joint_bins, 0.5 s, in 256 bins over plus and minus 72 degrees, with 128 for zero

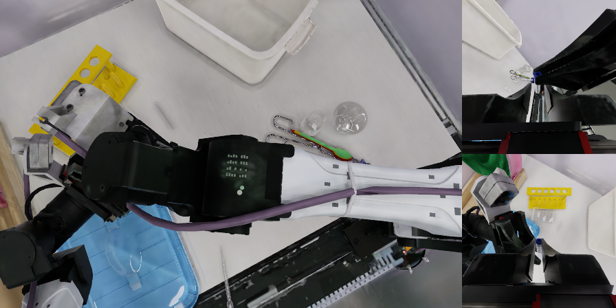R joints 57 109 112 -43 21 16, 319 92 275, 70 41 -59, 51 -86 0, 11. L joints -11 89 34 70 63 -68, 291 80 241, 27 -96 12, -58 -6 81, 33. Camera 156 9 757, 18 -10 -98, -47 -88 1

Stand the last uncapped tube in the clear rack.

128 128 128 128 128 128 0 128 129 128 131 129 127 0
